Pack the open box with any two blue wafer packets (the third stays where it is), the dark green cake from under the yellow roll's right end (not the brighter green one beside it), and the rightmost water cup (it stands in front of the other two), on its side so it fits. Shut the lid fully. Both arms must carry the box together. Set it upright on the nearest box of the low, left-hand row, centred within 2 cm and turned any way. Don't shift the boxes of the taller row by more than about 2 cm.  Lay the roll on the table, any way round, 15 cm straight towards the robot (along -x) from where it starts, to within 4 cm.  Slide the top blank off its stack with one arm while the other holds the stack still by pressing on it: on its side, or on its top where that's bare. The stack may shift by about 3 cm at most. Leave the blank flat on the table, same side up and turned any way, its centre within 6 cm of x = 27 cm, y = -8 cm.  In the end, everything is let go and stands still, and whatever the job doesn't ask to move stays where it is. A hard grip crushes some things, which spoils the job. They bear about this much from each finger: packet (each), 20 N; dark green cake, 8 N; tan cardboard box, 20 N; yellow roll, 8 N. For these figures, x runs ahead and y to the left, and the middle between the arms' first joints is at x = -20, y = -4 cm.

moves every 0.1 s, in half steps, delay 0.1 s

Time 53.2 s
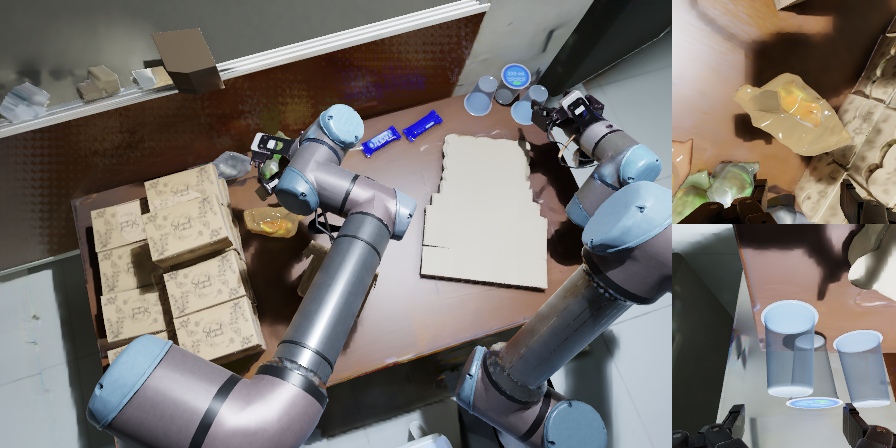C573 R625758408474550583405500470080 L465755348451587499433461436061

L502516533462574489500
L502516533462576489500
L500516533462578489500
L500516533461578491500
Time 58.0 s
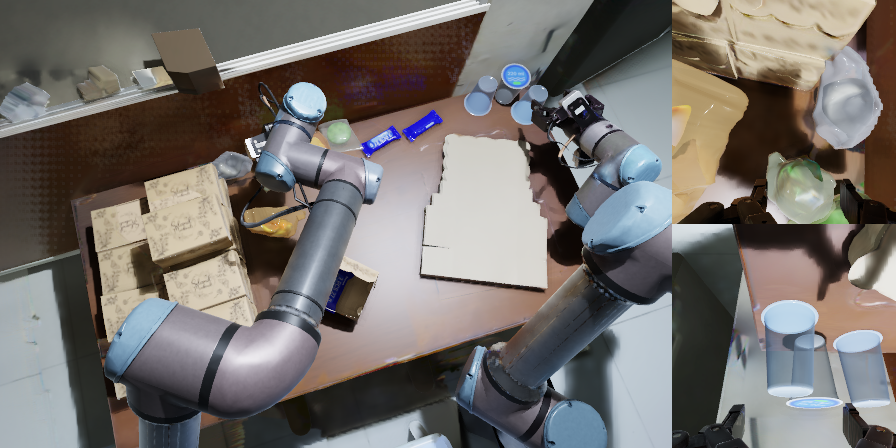C573 R625758408474550583405500470080 L463773367469595501460486590061

L496516501
L496514501
L496512501
L496512501
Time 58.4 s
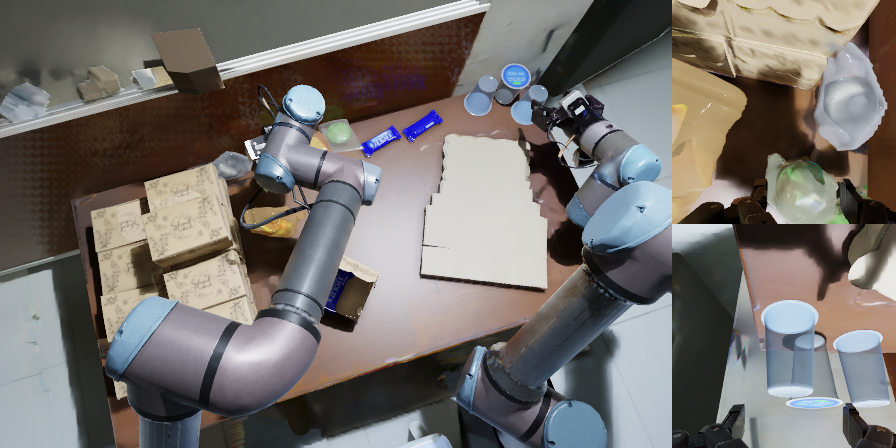C573 R625758408474550583405500470080 L462775367469595501460486590061

L496510499
L496510499
L498510500
L498508501500498500500
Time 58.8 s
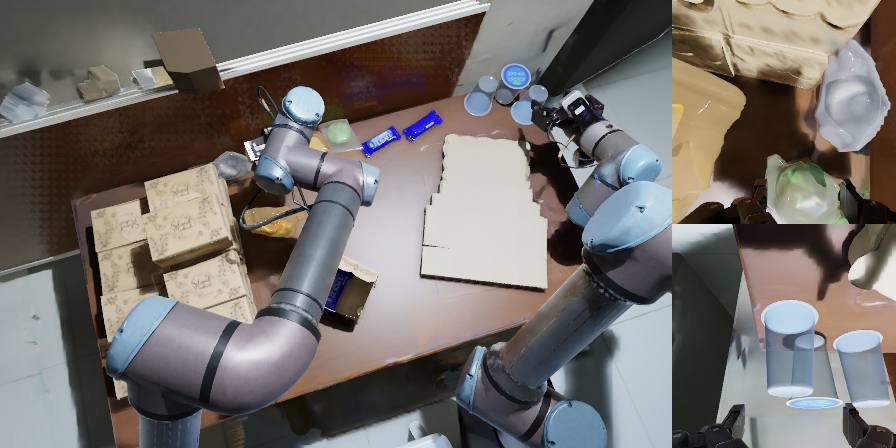C573 R625758408474550583405500470080 L462776367469595501460486590061

L498508501
L498508501
L498508501
L498506501
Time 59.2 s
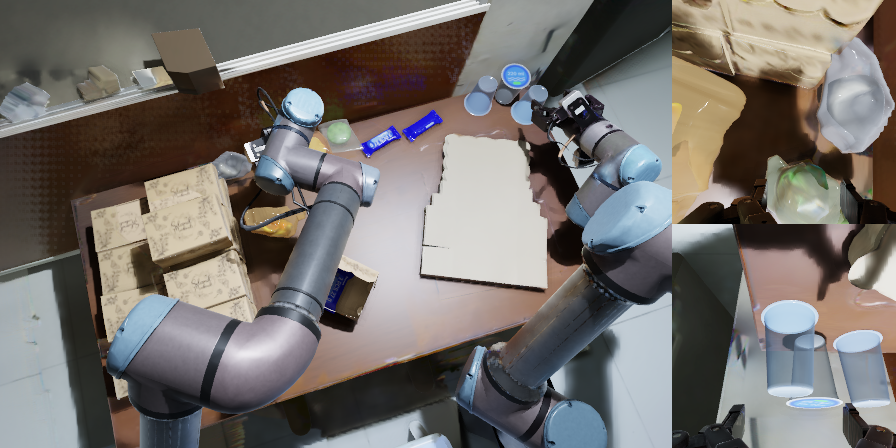C573 R625758408474550583405500470080 L462777367469595501459486590061

L498506501
L498506501
L498508500
L498506500
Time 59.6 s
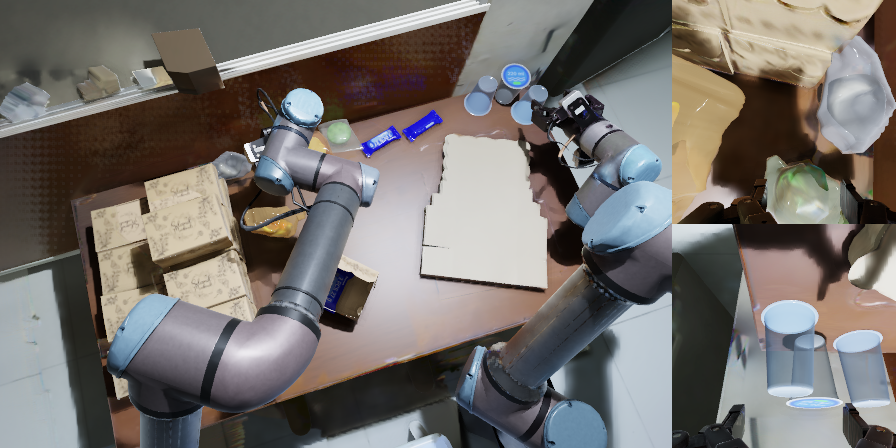C573 R625758408474550583405500470080 L462778367469595501459486590061

L498504500
hold
hold
L500500500500500500484
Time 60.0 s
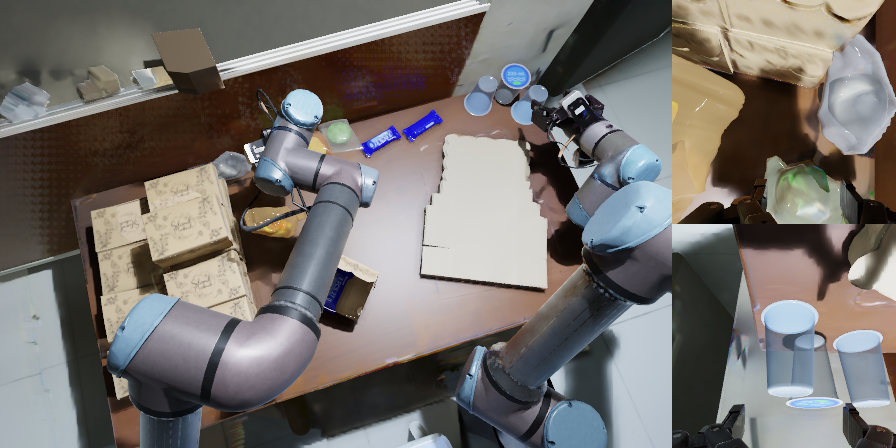C573 R625758408474550583405500470080 L461778367469595501459486590061

L500500500500500500484
L500500500500500500484
hold
L500500500500500500495
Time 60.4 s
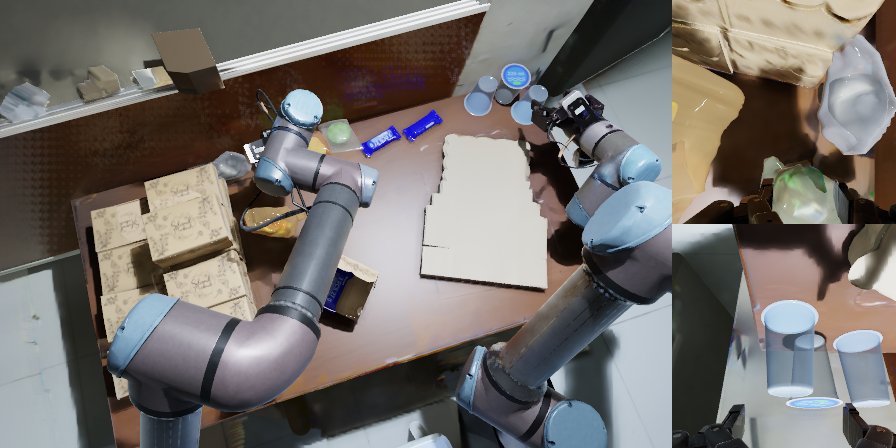C573 R625758408474550583405500470080 L461778367469595501459486590049

hold
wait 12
L500500500500500500505
L500500500500500500505
L500500500500500500505
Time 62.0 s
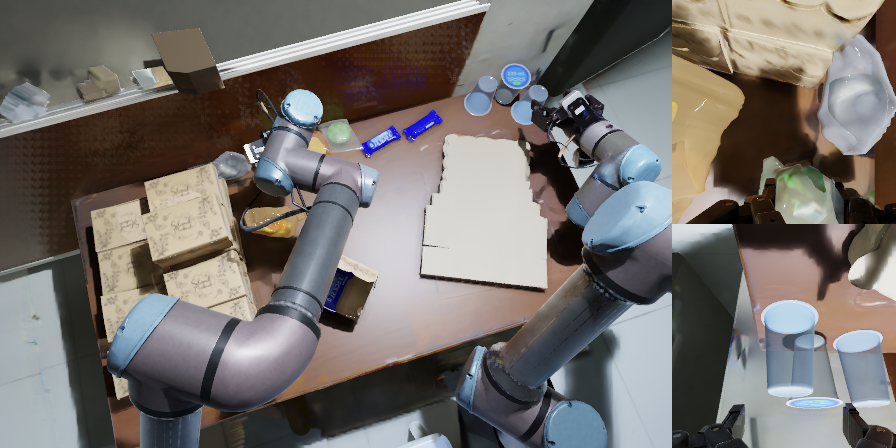C573 R625758408474550583405500470080 L461778367469595501459486590046

L500500500500500500505
hold
hold
hold
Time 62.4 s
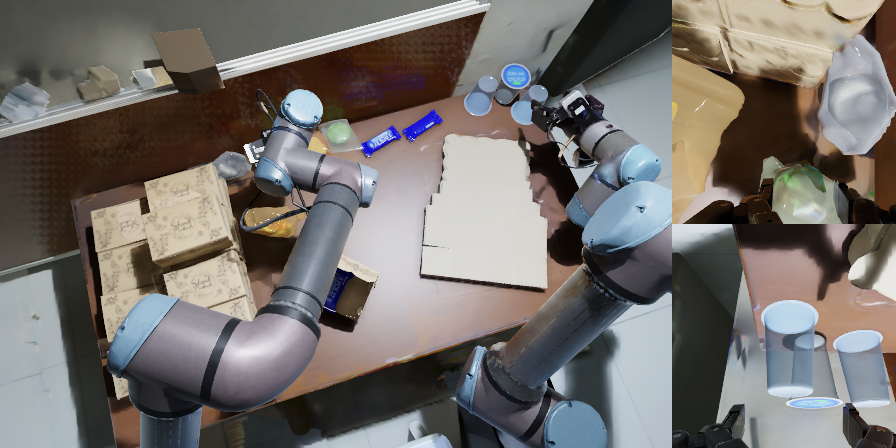C573 R625758408474550583405500470080 L461778367469595501459486590051

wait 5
L500500500500500500493
L500500500500500500493
L500500500500500500493
hold
hold
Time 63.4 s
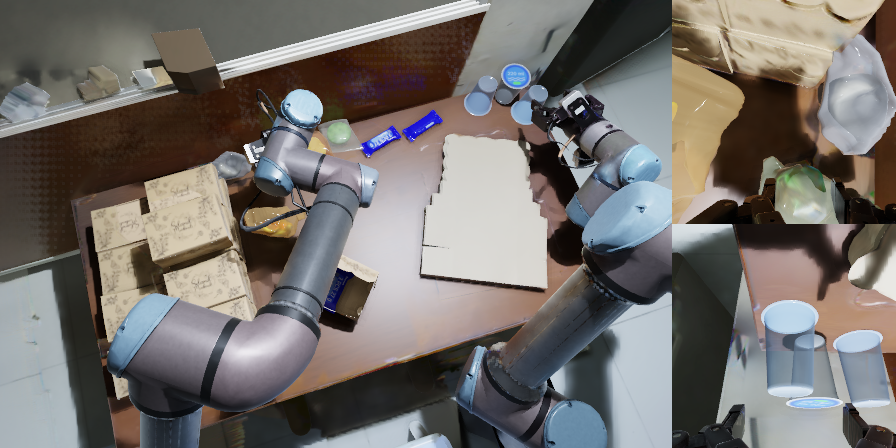C573 R625758408474550583405500470080 L461779367469595501459486590046

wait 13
L511454496
L523408491
L537364484
L553330477
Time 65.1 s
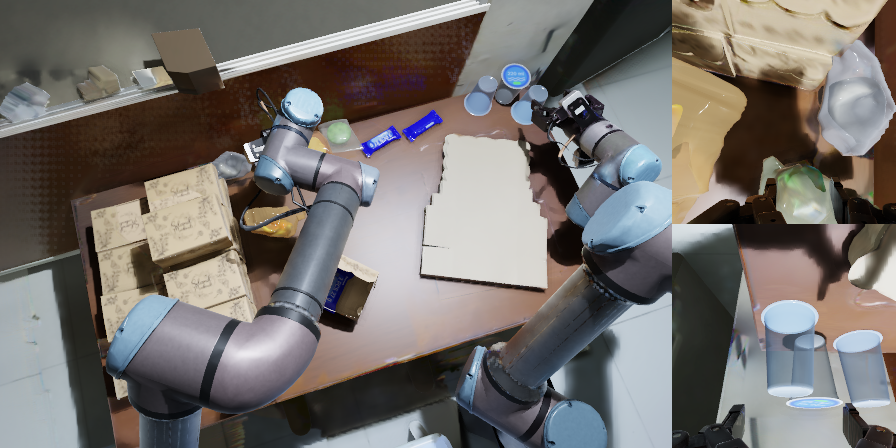C573 R625758408474550583405500470080 L462775367469595500459486590045

L544362480
L549356475
L554352472
L545382476
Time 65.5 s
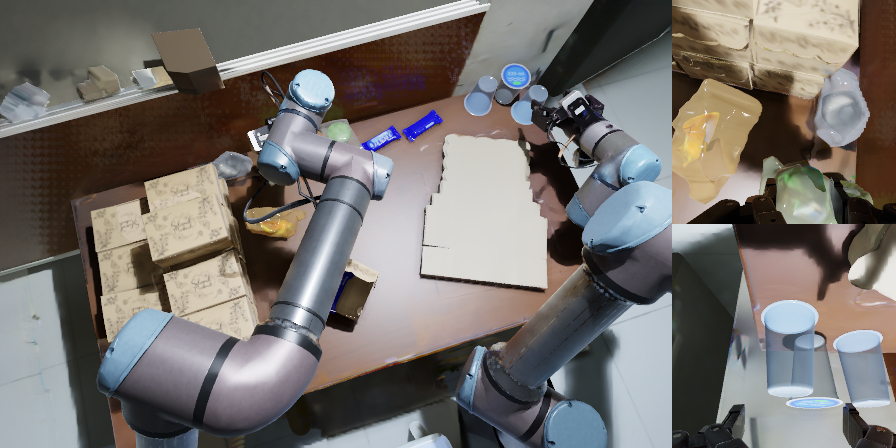C573 R625758408474550583405500470080 L467758364469595500459486590045

L533412481
L521446489
L512470495
L507482497
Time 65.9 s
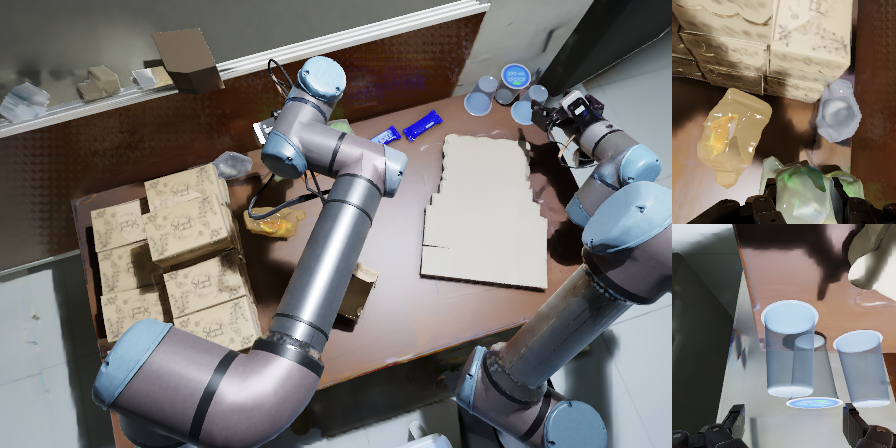C573 R625758408474550583405500470080 L472746362469595500459486590045

L504490499
L502496500
hold
hold
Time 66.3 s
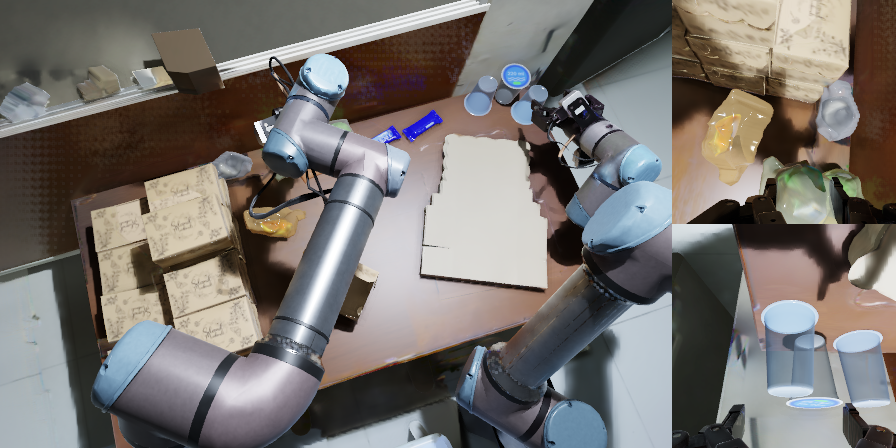C573 R625758408474550583405500470080 L472744362469595501459486590045

L498504501
L498504501
L498504500498502500500
L499502496499506498500
L500500492497510497500
L500496484497516497500
L502488476495524495500
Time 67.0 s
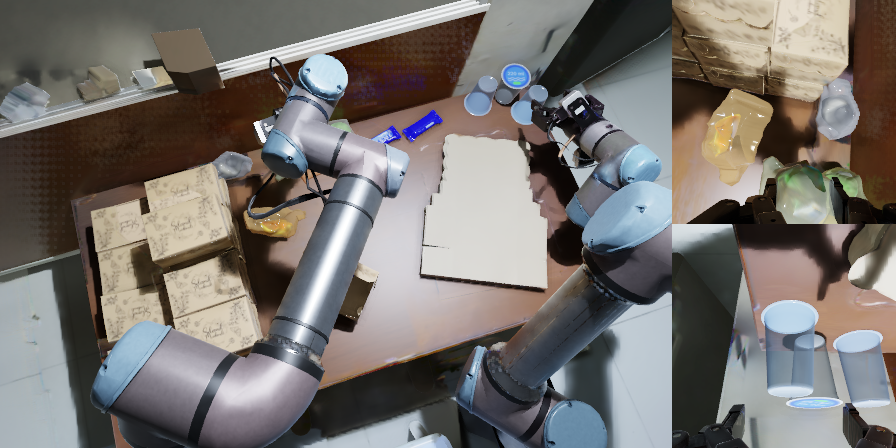C573 R625758408474550583405500470080 L473745361470595501461487591045

L503484470495532495500
L505480462493540494500
L505478454492546492500
L507476446492554492500
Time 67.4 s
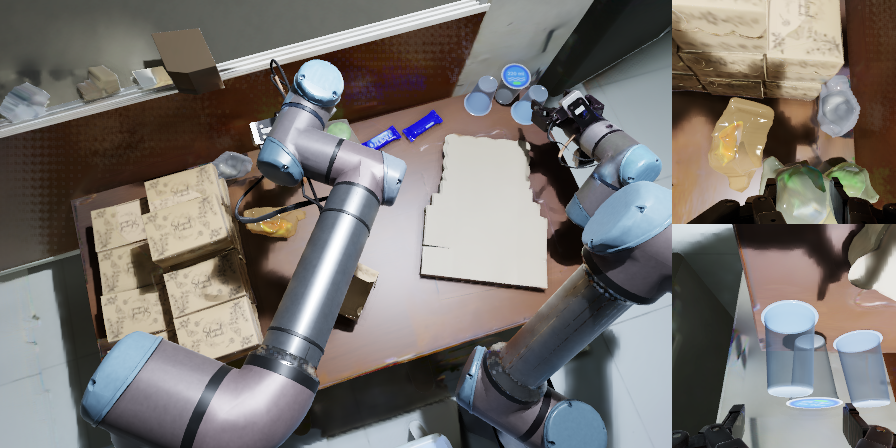C573 R625758408474550583405500470080 L473743358472596502472490595045

L508474440492560492500
L508474432492566492500
L507474426492570492500
L506474421492576492500
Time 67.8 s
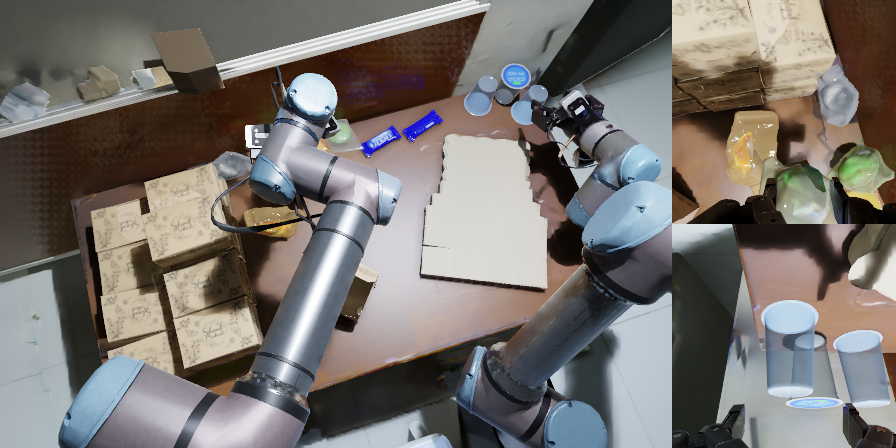C573 R625758408474550583405500470080 L473740351476597505495494600045

L506476415492580492500
L505478411492584492500
L504480406494586492500
L503484402496590493500
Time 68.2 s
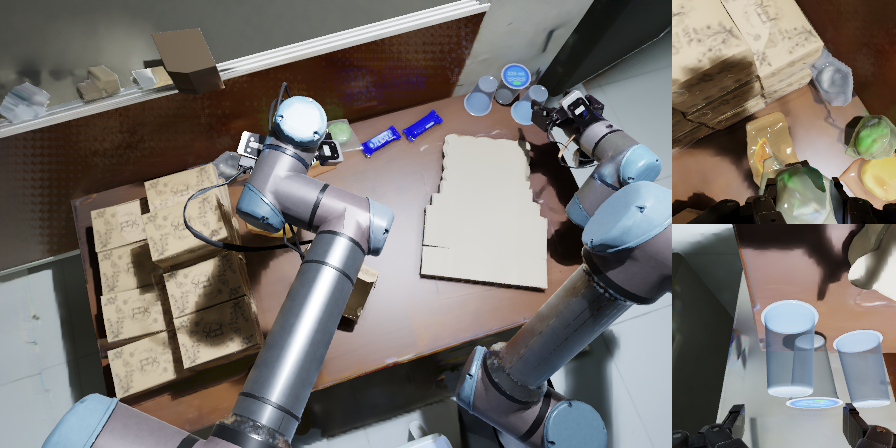C573 R625758408474550583405500470080 L474737342482598508527497596045

L501486398497592493500
L500490395499594496500
L500494393501594496500
L499498393503594497500
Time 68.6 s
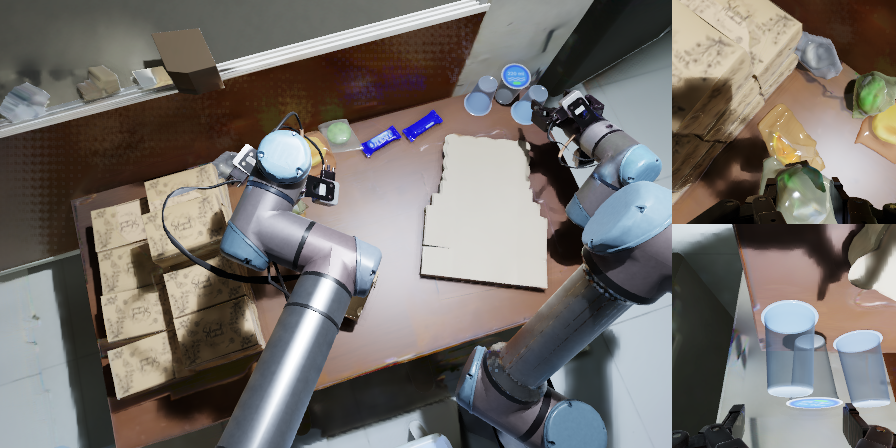C573 R625758408474550583405500470080 L474736330489599512561497579045

L499502393502594499500
L497506392504594499500
L496510394506592499500
L496512396508590502500
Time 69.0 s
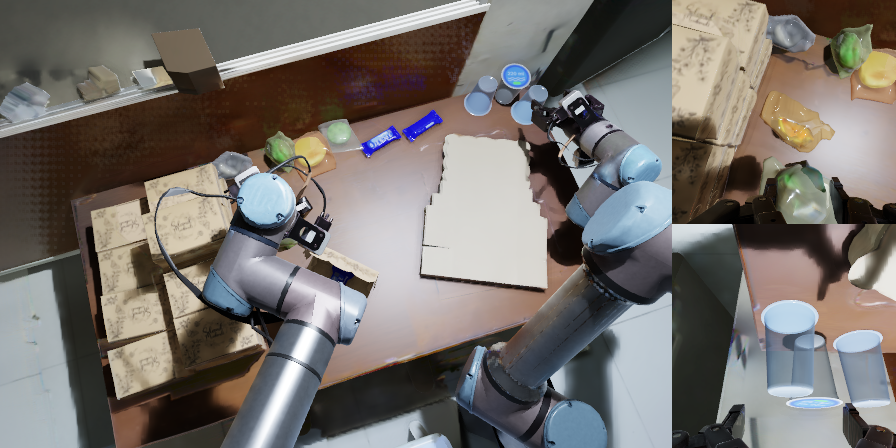C573 R625758408474550583405500470080 L474736317495599517587496550045

L495516398510588502500
L494518402510584502500
L495520406510580502500
L494520410512576503500
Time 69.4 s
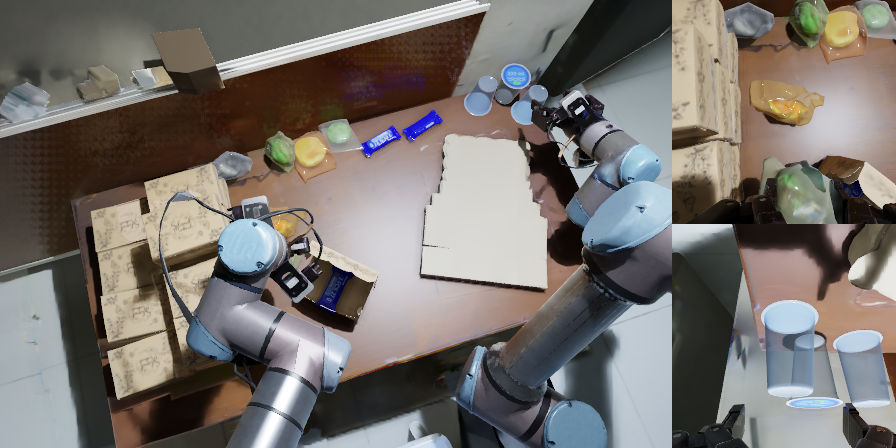C573 R625758408474550583405500470080 L473737305502598521599495515045

L495522417512572503500
L496522423511566505500
L496522431511560505500
L496520437509554504500
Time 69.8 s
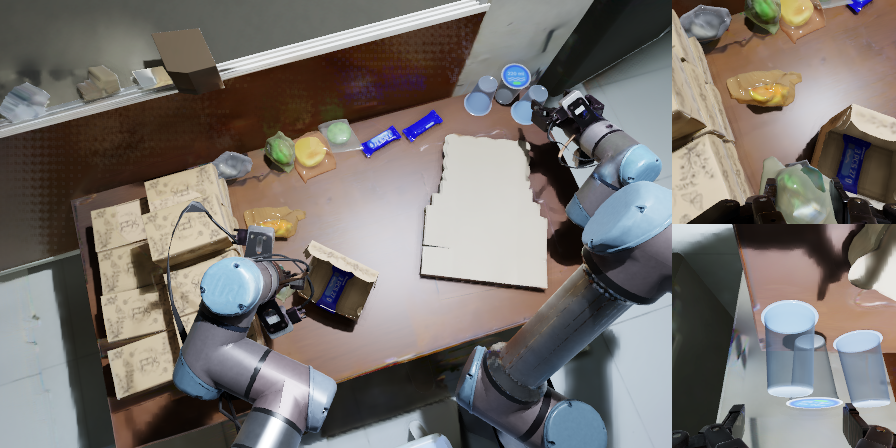C573 R625758408474550583405500470080 L472740295507597524599496484045

L496518446509546504500
L496516454508538502500
L498514465506530501500
L498510475506522501500
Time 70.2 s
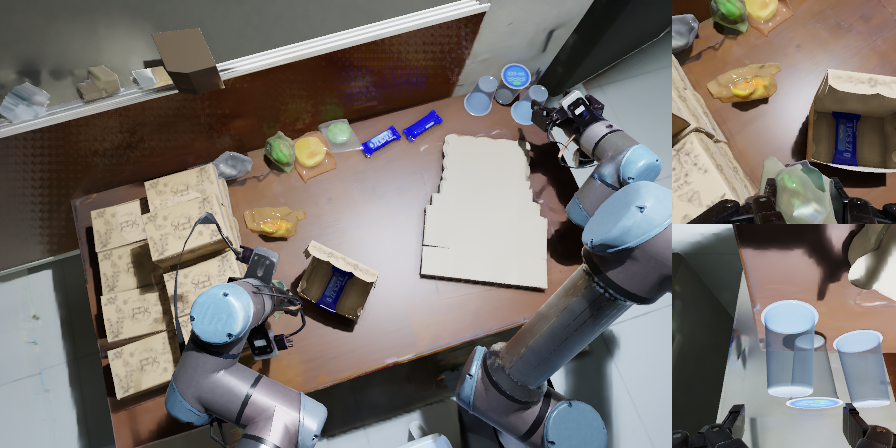C573 R625758408474550583405500470080 L472742288511596526594499465045

L500506484504514501500
L500504490502508500500
L499502494
hold
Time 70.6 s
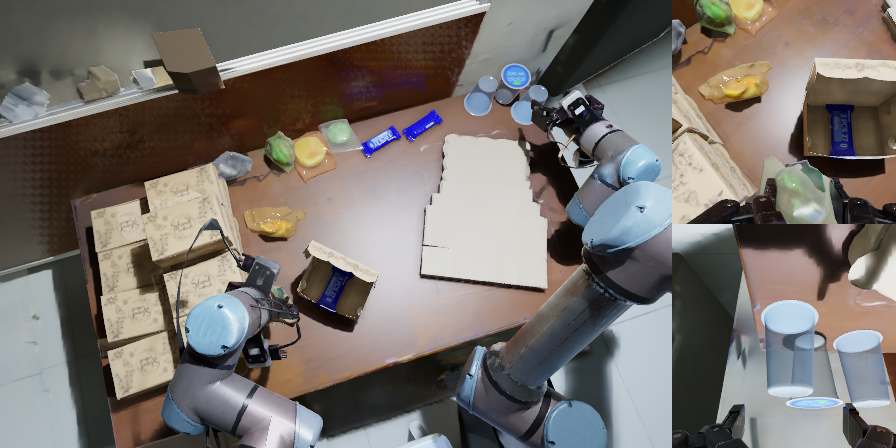C573 R625758408474550583405500470080 L471743286512596527591500458045

hold
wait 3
L509506506
L518512512
L529516517
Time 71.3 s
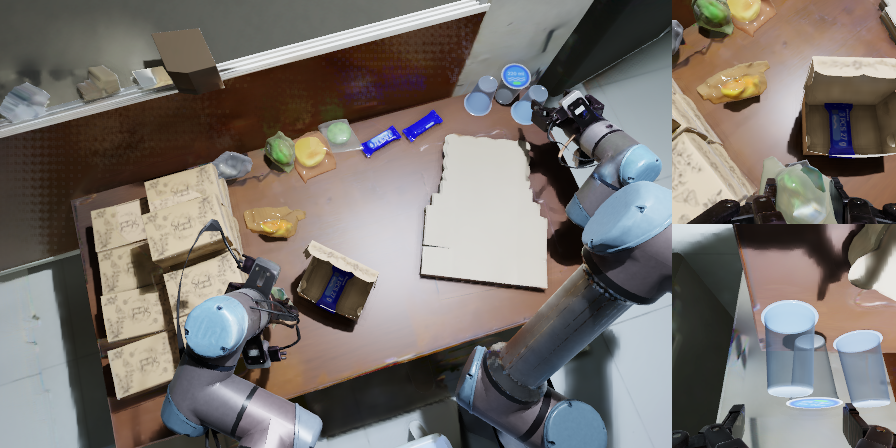C573 R625758408474550583405500470080 L472743286513596526590500457045

L534520522499500498500
L538520523
L539520526
L540520524499500496500
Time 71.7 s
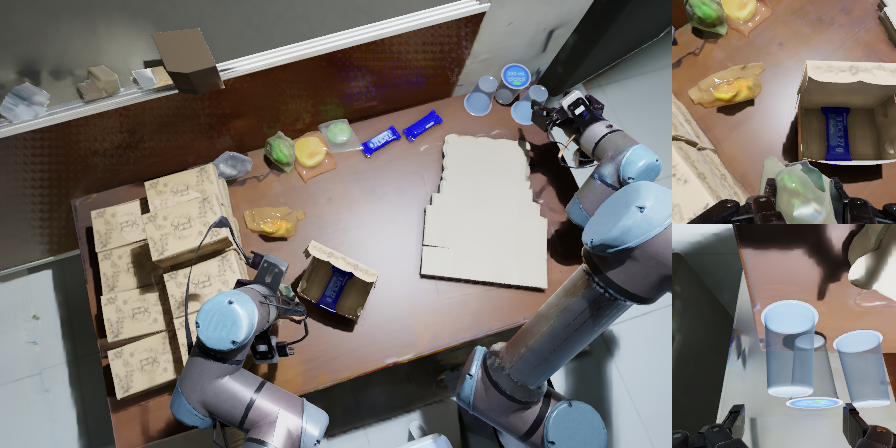C573 R625758408474550583405500470080 L475746288513596526590499457045

L537522525
L537522527
L537524527
L536524529499500498500
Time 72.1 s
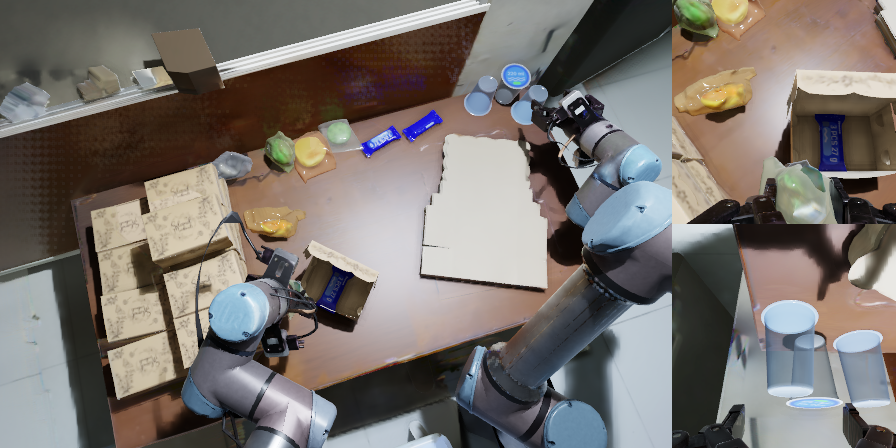C573 R625758408474550583405500470080 L479748290514596525590498457045

L536524529
L534524529
L533522526
L531526526499500498500
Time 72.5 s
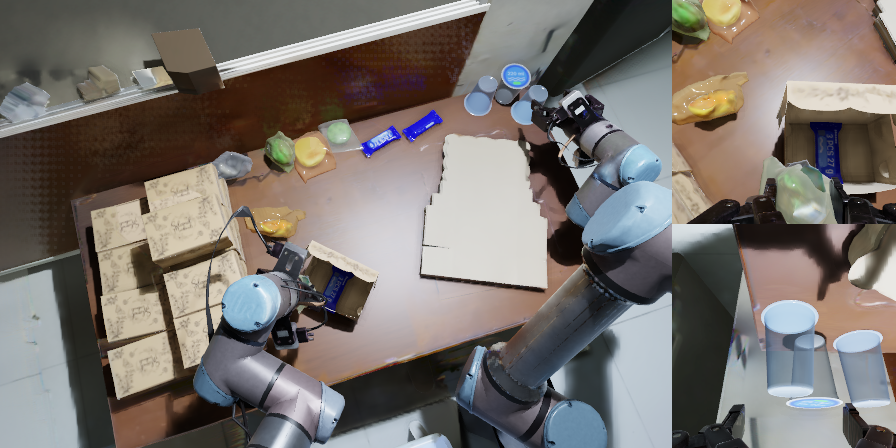C573 R625758408474550583405500470080 L484751294515596525590497457045

L529528525
L527532527
L527534527
L525534526
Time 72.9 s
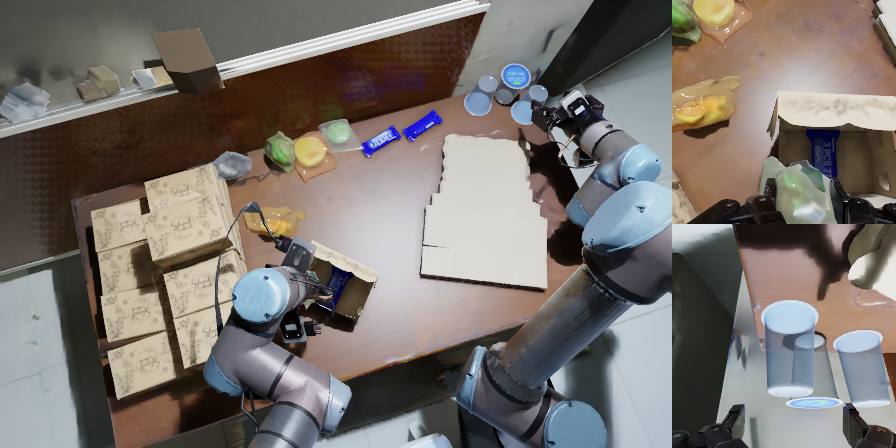C573 R625758408474550583405500470080 L487755296516596524590496457045

L523532524
L522530522500500498500
L518528519
L514528518
